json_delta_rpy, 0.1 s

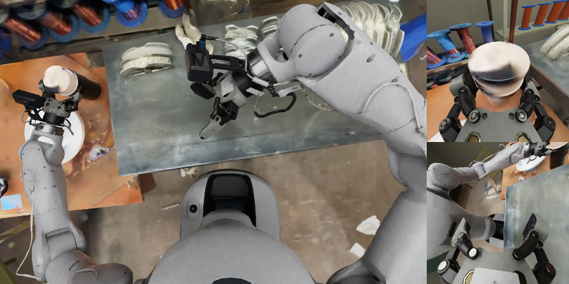R 367 73 377, -45 81 -38, 82 19 -54, 120. L 507 542 157, 96 -25 -10, -25 -96 -7, 96. Camera 303 1 836, 1 8 -100, 0 -100 -8

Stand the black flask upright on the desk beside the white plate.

{"right": {"position": {"x": -0.4, "y": -0.7, "z": 0.0}}, "left": {"position": {"x": -0.1, "y": 0.2, "z": -0.5}, "grip": 0.46}}
